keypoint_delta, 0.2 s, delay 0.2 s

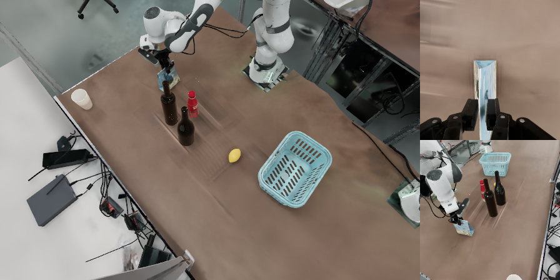R -236 1130 889, 0 100 0, -76 0 65, 12. Camera 1268, 0 92 39, 100 0 0

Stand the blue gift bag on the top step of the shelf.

R499467500500500501499500501
